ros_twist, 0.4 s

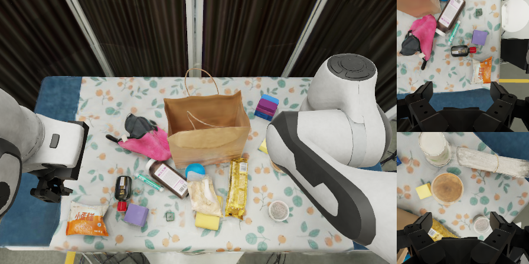R 448 -264 188, -8 -8 -99, -76 -64 11, 85. L 341 254 316, 5 1 -100, -100 1 -5, 85. Camera 200 -25 860, 40 4 -92, 6 -100 -2

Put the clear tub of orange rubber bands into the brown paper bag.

right_twist: {linear: {x: 0.055, y: -0.001, z: -0.095}, angular: {x: -0.03, y: 0.06, z: 0.37}}
right_gripper: {position: 0.085}
left_twist: {linear: {x: 0.000, y: 0.000, z: 0.000}, angular: {x: 0.00, y: 0.00, z: 0.00}}
left_gripper: {position: 0.085}
